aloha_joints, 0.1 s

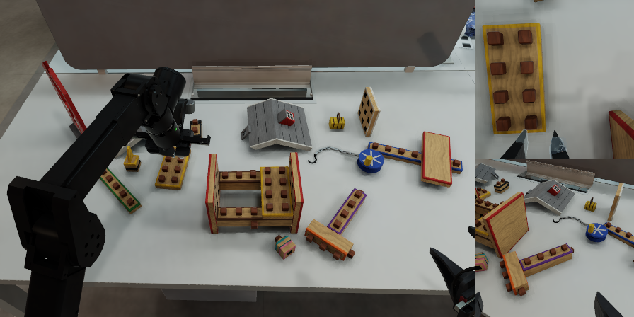R joints -40 39 35 -35 -61 -36, 239 -301 214, 84 44 -31, 46 -89 -1, 74. L joints -15 138 135 -70 -2 -7, 516 168 102, 29 -5 -96, -15 -99 1, 18. Camera -1 -1 701, 64 4 -77, 2 -100 -3
[-0.269, 2.408, 2.355, -1.220, -0.035, -0.119, 0.20, -0.700, 0.683, 0.606, -0.606, -1.071, -0.625, 0.85]

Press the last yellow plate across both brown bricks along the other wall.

[-0.257, 2.416, 2.333, -1.201, -0.042, -0.121, 0.19, -0.700, 0.683, 0.606, -0.606, -1.071, -0.625, 0.85]
